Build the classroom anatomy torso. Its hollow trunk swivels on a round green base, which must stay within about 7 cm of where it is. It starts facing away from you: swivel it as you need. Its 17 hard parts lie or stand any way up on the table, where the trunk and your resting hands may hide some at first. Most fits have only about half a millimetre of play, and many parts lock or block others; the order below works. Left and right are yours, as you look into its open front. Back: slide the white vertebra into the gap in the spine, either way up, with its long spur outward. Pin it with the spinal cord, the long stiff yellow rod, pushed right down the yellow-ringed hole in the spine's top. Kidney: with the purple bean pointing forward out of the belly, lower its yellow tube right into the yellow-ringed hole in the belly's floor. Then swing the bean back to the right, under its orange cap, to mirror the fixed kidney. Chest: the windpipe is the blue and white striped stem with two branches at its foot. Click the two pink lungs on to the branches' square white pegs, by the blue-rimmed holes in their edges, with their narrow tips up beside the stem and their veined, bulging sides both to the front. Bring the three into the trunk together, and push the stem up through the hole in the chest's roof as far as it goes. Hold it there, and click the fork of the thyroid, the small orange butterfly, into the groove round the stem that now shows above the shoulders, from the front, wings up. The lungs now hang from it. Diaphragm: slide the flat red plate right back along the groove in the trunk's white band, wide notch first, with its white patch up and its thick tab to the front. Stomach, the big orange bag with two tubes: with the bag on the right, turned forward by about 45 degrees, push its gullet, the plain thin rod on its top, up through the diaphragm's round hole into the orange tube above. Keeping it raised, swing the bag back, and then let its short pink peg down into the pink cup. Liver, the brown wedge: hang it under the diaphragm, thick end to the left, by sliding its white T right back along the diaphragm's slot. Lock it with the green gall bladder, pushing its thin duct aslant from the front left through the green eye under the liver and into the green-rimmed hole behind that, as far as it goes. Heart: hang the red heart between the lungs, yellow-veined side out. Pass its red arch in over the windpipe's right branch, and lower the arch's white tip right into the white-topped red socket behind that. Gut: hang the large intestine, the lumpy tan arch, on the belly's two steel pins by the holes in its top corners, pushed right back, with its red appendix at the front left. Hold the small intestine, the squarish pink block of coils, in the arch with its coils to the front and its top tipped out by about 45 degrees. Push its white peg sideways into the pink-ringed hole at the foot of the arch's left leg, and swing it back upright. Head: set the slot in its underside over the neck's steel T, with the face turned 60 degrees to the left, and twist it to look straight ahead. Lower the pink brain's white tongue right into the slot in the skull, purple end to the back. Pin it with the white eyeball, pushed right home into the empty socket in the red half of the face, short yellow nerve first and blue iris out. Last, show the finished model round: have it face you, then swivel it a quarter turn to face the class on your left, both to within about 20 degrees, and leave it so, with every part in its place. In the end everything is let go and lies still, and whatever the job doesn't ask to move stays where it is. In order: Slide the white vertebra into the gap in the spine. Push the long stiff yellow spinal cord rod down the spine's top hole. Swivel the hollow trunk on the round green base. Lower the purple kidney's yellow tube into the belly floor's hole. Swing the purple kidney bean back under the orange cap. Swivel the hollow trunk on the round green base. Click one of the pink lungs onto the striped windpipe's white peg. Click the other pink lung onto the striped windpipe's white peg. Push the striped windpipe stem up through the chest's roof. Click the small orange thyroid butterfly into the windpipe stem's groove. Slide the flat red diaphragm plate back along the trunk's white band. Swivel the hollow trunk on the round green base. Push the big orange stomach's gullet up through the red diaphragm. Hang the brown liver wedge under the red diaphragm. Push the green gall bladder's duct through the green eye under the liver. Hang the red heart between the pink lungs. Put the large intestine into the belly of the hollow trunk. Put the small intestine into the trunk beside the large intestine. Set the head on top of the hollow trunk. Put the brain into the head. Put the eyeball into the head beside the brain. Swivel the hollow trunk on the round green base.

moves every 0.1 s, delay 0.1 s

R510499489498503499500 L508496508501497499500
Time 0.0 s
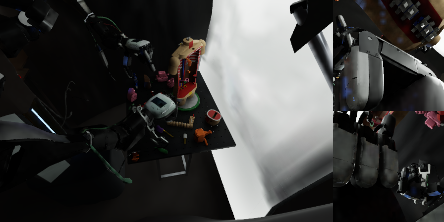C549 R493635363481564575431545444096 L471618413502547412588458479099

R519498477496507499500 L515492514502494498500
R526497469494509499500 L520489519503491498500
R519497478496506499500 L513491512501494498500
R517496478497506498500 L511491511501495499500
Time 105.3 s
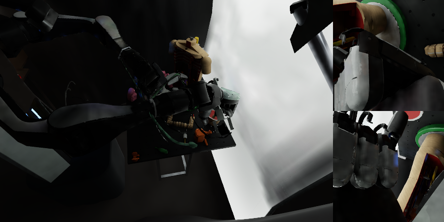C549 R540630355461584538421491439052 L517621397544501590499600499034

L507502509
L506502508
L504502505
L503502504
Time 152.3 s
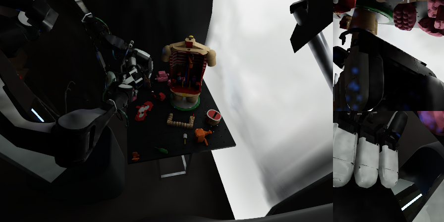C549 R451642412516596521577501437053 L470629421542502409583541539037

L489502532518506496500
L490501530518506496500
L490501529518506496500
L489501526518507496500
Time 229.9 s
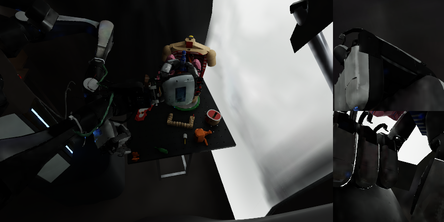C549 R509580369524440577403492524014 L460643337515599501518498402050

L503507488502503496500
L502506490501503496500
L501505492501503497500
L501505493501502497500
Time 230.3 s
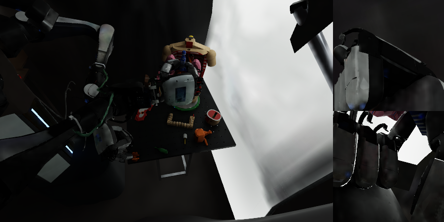C549 R509580369524440577403492524014 L462645333522598502514499401050

L501505493501502498500
L501505492501502498500
L500504495
L499503497
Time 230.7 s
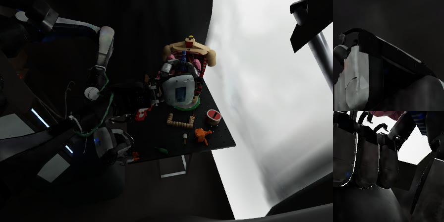C549 R509580369524440577403492524014 L463646331525597503512500401050

L499502499
L499502499
L499502499
L498502499
L499501500
hold
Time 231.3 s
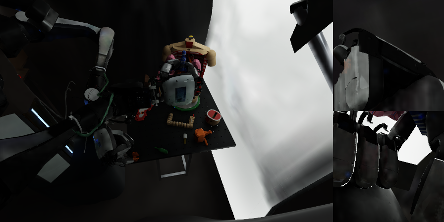C549 R509580369524440577403492524014 L463646330525597503512500401050

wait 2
L501515501
L503530501501501499500
L503528502
L502521501
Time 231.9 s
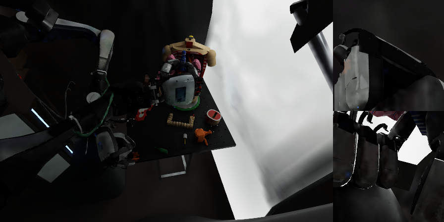C549 R509580369524440577403492524014 L464653331525597503511500401050

L503515499
L501511499500500500486
L501508501500500500486
L500506502500499501471
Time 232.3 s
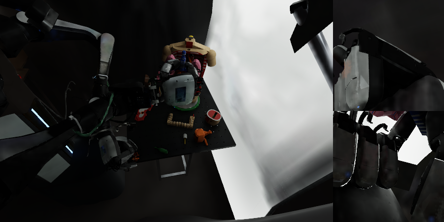C549 R509580369524440577403492524014 L465657330527596503510500401042

L499506502501500501477
L499505502501500501487
L498505502501499502487
L498505502500499502487
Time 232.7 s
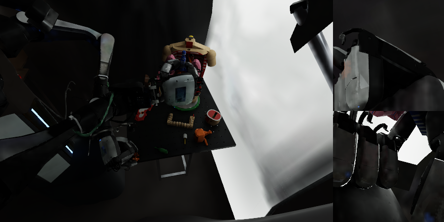C549 R509580369524440577403492524014 L465657330528596503510500400031

L499498502
L500491502
L497473501
L497456500
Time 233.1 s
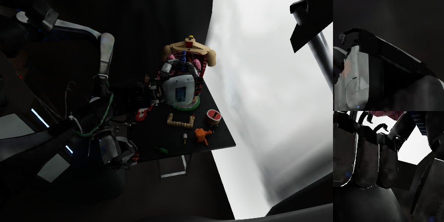C549 R509580369524440577403492524014 L464657331525597504511501401031

L499464497
L500482498
L500497501
L502498502
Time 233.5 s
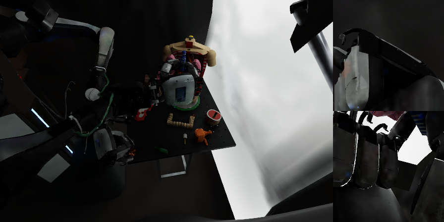C549 R509580369524440577403492524014 L463647330525597503510500401031

L502497500
L502496499
L501497500
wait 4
L501506512503499497490
L502514526507498494490
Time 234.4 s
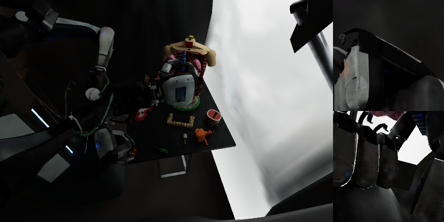C549 R509580369524440577403492524014 L464646331526596504511501401031

L502520535509497494490
L501516525506497498490
L501511525506498496490
L502509530507498493490
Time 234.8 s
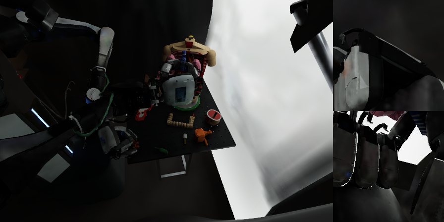C549 R509580369524440577403492524014 L465652341532594514514509401031

L499512536508498493490
L502511540510497492490
L504507541510497490490
L503504535508497491490
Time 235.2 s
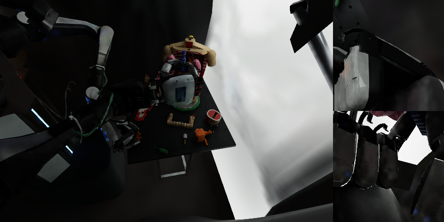C549 R509580369524440577403492524014 L466655354543587525518518403031

R505510510498502499490 L504502534508497491490
R510521520495504499490 L507498533509497490490
R510526526494503500490 L507497531508497491490
R504527532494501500490 L508496531508497491490
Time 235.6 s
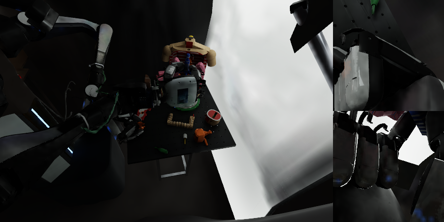C549 R513584371528443577405495530014 L468654366553577536524526407031

R504528532494502500490 L509493531508497490490
R504525528495502500490 L509493529507497491490
R501527528495502500490 L509492528508497490490
R499529529494503500490 L510490529508497489490
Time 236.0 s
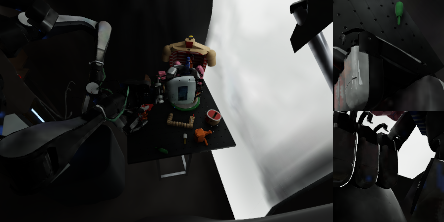C549 R515594380531449581406497534014 L472651377561565545532532411031

R498528527494502500490 L509491526507497491490
R498516525 L510488528508496490490
R501505522 L510485531510496488490
R502499515 L508489524507497491490
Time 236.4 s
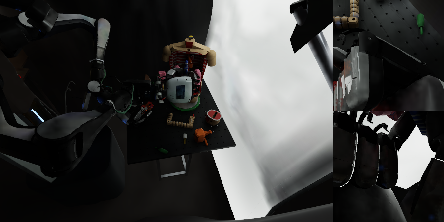C549 R515602389533455583407499536014 L476646387568550554540536416031

R501498509 L507488525507496491490
R501499505 L509483527509496488490
R501500503 L506488522507497491490
R501500503 L506486524508497490490
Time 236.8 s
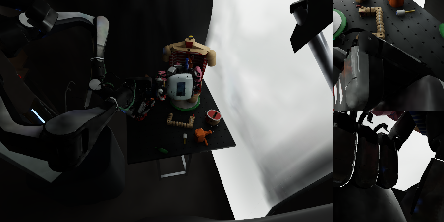C549 R516602392533455583407499536014 L479640396572534561549538421031

R499500505 L506481527510497488490
R499500505 L505486521507497491490
R500499505 L505485523508496491490
R500499504 L504480525510496488490
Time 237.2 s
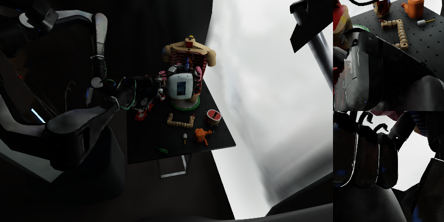C549 R516602393533455583407499536014 L481634404573518566557538427031

R500499503 L503485518507497491490
R500500503 L502484521508497490490
R500500502 L501478523510497488490
L500473526512496486490
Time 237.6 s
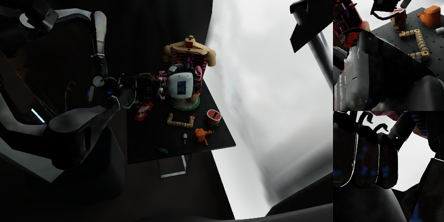C549 R517602393533455583407499536014 L481626411572499569565537433031

L500471528512495485490
L497472526512496485490
L495472524512496485490
L493472522512497485490
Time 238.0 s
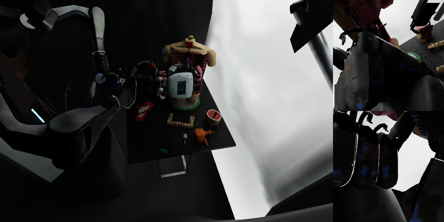C549 R516602394533455583407499536014 L481615419566474571575533442031

L492472520513497485490
L489473519513497485490
L487473518512497485490
L485474516512497485490
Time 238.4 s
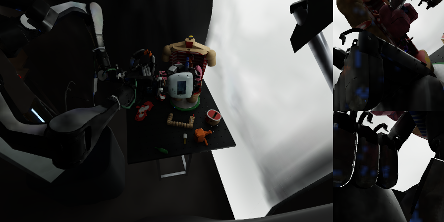C549 R516602394533455583407499536014 L477604426556450566583525450031

L483475514512497484490
L482478512511497486490
L484483509510498488490
L487486507508499490490
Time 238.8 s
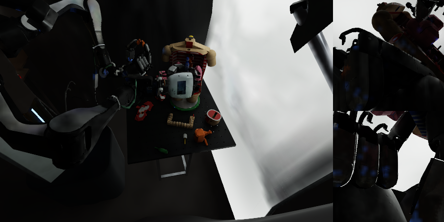C549 R516602394533455583407499536014 L470594430541430559588515456031

L493493505505499495490
L493495504504499496490
L492495503504499495490
L492494503504499495490
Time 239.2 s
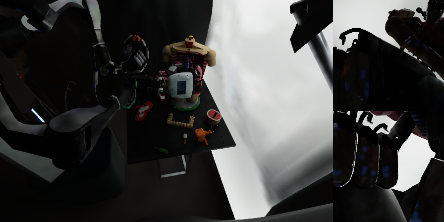C549 R516602394533455583407499536014 L467591432534423554590510458031

L493495503503500496490
L494496502503500497490
L494496502503499497490
L494496502503499496490
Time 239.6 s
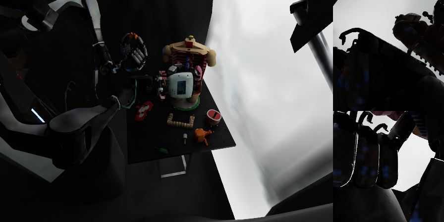C549 R516602394533455583407499536014 L464589432530419551591507458031

L495497502503500497490
L497499501
hold
hold
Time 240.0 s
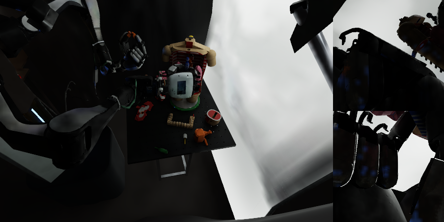C549 R516602394533455583407499536014 L462588433527417549591505459031

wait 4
R499500500502499500490
R498499499504499500490
R498500498504499500490
R498501499503498500490
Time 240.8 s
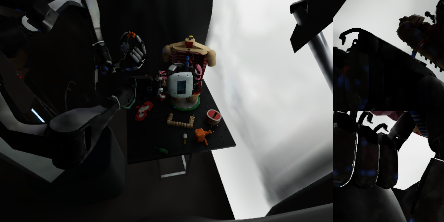C549 R516601394532452582406499535014 L462588433527417549591505459031

R500500503
R501500506
R503499507
R502500509
